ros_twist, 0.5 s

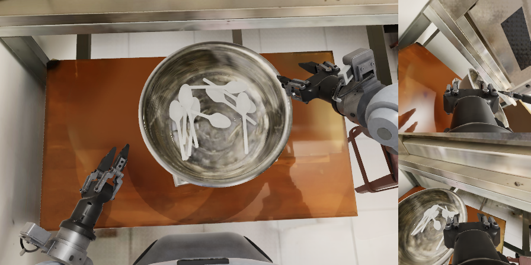R 480 -206 186, 60 35 -72, 47 -88 -4, 56. L 335 160 151, 90 -40 -18, -11 -61 79, 57. Camera 122 4 1014, 27 -1 -96, -5 -100 0

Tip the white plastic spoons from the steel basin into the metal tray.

right_twist: {linear: {x: 0.053, y: 0.038, z: -0.007}, angular: {x: -0.04, y: 0.20, z: 0.20}}
right_gripper: {position: 0.056}
left_twist: {linear: {x: 0.000, y: -0.027, z: -0.007}, angular: {x: -0.48, y: 0.10, z: -0.01}}
left_gripper: {position: 0.056}
